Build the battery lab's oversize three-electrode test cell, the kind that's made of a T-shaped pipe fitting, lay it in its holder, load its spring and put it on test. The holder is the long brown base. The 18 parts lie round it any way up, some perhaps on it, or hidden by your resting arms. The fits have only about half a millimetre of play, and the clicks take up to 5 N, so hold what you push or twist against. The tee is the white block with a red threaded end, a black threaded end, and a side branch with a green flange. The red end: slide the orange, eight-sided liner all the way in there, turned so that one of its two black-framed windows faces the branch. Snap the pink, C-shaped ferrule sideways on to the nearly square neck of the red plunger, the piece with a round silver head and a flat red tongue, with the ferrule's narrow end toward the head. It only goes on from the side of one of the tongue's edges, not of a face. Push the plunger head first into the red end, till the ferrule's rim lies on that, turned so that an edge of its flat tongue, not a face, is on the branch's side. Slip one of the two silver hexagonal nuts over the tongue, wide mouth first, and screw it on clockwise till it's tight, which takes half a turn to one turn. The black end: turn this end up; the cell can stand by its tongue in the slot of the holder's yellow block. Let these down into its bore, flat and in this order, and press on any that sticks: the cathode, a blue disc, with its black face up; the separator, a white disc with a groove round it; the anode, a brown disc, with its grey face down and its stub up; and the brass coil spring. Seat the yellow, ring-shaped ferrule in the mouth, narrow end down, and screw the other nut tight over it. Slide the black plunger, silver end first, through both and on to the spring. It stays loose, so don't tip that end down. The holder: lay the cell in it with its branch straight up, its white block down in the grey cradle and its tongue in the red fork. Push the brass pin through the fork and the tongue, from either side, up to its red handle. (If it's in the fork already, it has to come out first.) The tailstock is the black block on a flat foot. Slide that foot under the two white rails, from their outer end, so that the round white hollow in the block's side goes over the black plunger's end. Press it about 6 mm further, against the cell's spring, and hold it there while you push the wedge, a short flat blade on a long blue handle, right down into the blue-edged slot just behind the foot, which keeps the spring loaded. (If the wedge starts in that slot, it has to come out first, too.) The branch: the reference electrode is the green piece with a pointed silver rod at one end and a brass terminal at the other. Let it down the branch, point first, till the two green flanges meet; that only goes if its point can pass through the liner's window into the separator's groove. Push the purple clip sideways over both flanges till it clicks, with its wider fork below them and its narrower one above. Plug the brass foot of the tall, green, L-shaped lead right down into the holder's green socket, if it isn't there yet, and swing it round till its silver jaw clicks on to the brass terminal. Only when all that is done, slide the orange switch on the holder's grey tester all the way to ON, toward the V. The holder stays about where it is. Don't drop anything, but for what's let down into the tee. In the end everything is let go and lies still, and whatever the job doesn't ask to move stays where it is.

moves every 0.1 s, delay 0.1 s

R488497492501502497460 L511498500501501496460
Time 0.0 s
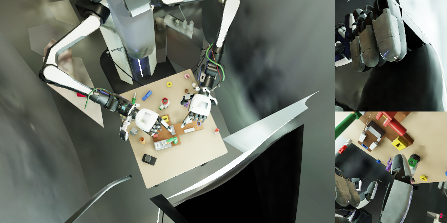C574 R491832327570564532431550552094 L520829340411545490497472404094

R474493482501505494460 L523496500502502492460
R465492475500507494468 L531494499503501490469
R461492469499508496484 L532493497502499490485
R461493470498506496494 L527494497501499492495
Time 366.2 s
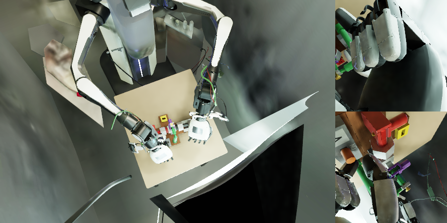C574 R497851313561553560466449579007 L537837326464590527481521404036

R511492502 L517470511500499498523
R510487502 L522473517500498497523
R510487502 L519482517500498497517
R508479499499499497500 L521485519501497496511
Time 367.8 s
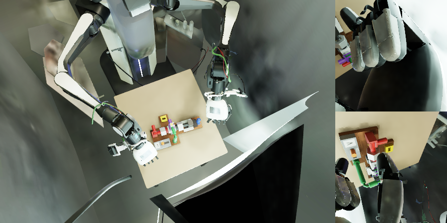C574 R474827306542572555457463582050 L558818344476593527492526404055

R495484502495496496507
R496485502495496497506
R498485503496496497505
R500487503496496497500
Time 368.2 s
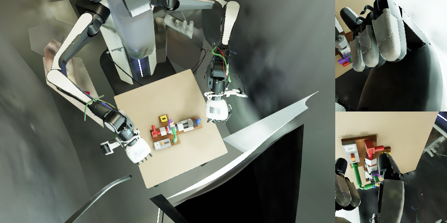C574 R468823306539576552454467582054 L558818344476593527492526404055

R502489503497497496500
R504490503497497496500
R505490502497498496500
R505490502498498496500
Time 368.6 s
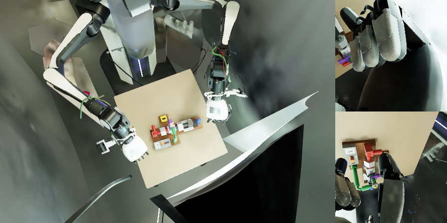C574 R464821306537579550451471582054 L558818344476593527492526404055

R505490502498497497500
R506491502498497497500
R509492502499498496500
R511494502499499496500
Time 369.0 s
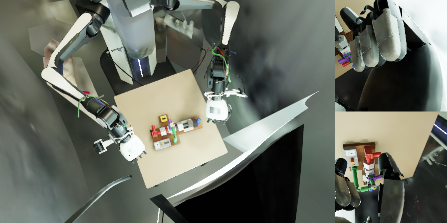C574 R461819306535580549450472582054 L557818344476593527492526404055

R512495502499499496500
R513495503500498496500
R512495503500498496500
R512495502500499496500
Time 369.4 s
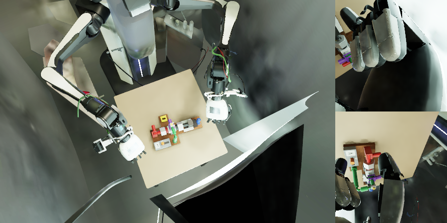C574 R461819306535580549450472582054 L557818344476593527492526404055

R509496501499499497500
R506497501
R504498501
R502499501
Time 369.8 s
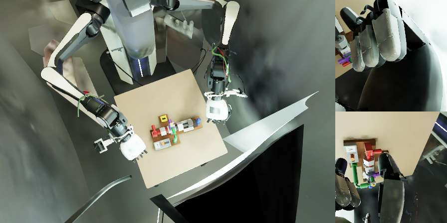C574 R463818306537579548449474582054 L557818344476593527492526404055

hold
hold
hold
hold
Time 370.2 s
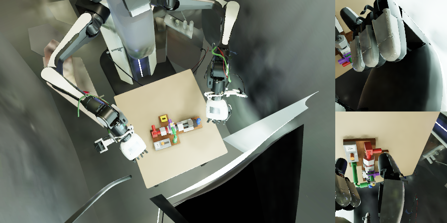C574 R463818307537579548449474582054 L557818344476593527492526404055

hold
hold
hold
hold
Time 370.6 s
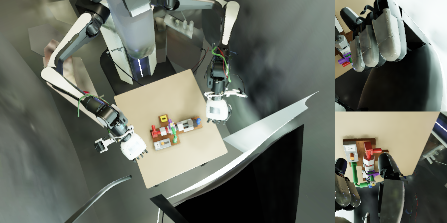C574 R463818307537579548449474582054 L557818344476593527492526404055

hold
hold
hold
hold
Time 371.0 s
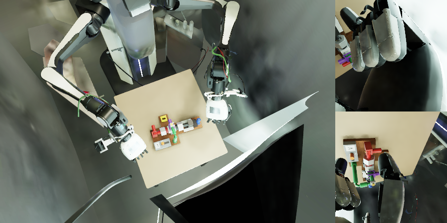C574 R463818307537579548449474582054 L557818344476593527492526404055

hold
hold
hold
hold
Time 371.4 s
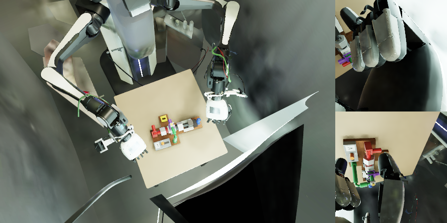C574 R463818307537579548449474582054 L557818344476593527492526404055

done
